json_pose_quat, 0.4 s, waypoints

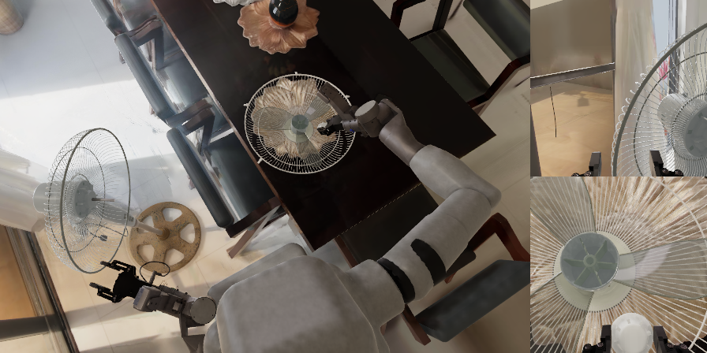R 470 -441 76, 48 15 -86, 30 -95 0, 39. L 310 330 287, 74 66 14, 66 -75 0, 45. Camera 90 2 1136, 28 -15 -95, -48 -88 0
{"right": {"position": [0.470, -0.441, 0.076], "rotation": [0.038, -0.954, -0.147, -0.257], "gripper": 0.039}, "left": {"position": [0.310, 0.330, 0.287], "rotation": [0.268, -0.615, -0.232, -0.704], "gripper": 0.045}}

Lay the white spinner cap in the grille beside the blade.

{"right": {"position": [0.470, -0.439, 0.053], "rotation": [0.039, -0.954, -0.147, -0.258], "gripper": 0.000}, "left": {"rotation": [0.267, -0.616, -0.233, -0.704]}}
